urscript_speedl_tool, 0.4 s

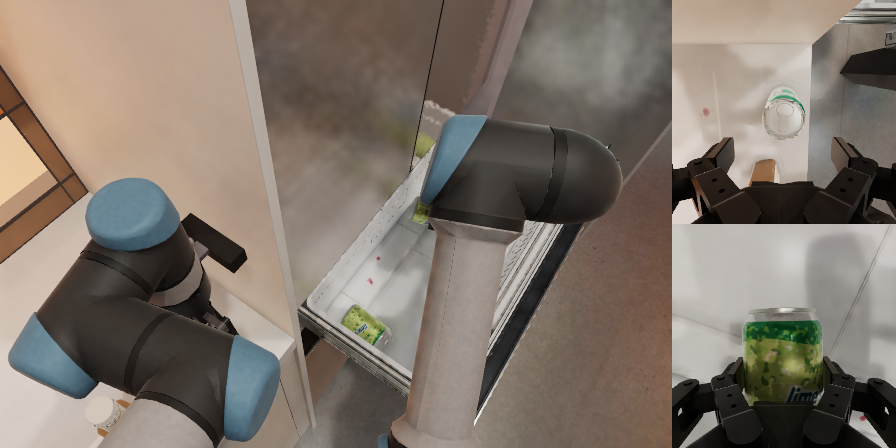R 252 1053 707, 0 100 0, -27 0 -96, 63. L -190 672 261, 0 100 0, 81 0 -59, 85. Camera 1152, 0 84 54, 100 0 0

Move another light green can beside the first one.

speedl(in_tool([-0.021, 0.055, 0.010, -0.09, -0.04, 0.07]), a=5) # right
rq_move(135) # right
speedl(in_tool([0.000, 0.000, 0.000, 0.00, 0.00, 0.00]), a=5) # left
rq_move(1) # left
